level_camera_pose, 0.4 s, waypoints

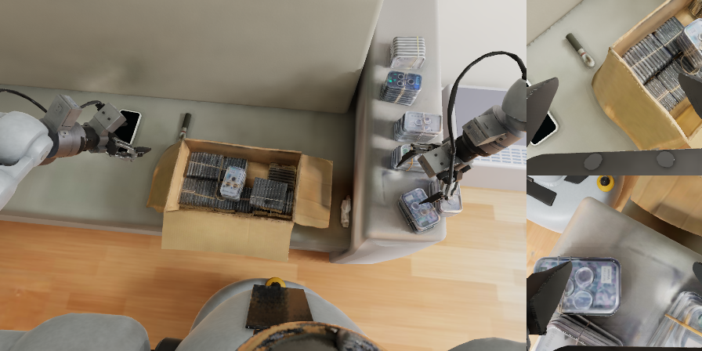R 337 773 233, -42 88 -23, -39 5 92, 97. L -312 794 366, 41 82 40, 70 -1 -72, 97. Camera 1101, 0 95 31, 100 0 0
R584693308458588477461505592097 L422699341541582540570499428097

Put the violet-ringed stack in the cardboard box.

R600691301457588477462505592098 L422699341541582540569500428097
